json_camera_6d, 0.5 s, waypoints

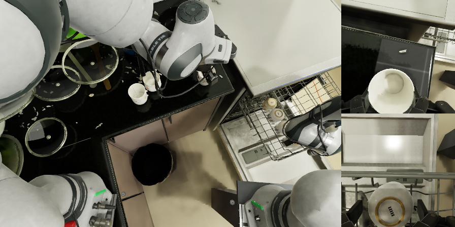R 634 144 996, 7 41 91, -93 35 -9, 89. L 132 -150 746, 25 20 95, 51 80 -30, 66. Camera 718, -4 -33 -94
{"right": {"position": [0.634, 0.144, 0.996], "rotation": [0.352, 0.841, -0.410, -0.933, 0.349, -0.085], "gripper": 0.089}, "left": {"position": [0.132, -0.150, 0.746], "rotation": [0.823, -0.559, -0.096, 0.511, 0.805, -0.302], "gripper": 0.066}}

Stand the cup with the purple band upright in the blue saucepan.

{"right": {"position": [0.635, 0.131, 0.938], "rotation": [0.358, 0.850, -0.387, -0.931, 0.356, -0.080], "gripper": 0.049}, "left": {"position": [0.136, -0.155, 0.744], "rotation": [0.821, -0.561, -0.105, 0.511, 0.805, -0.303], "gripper": 0.026}}
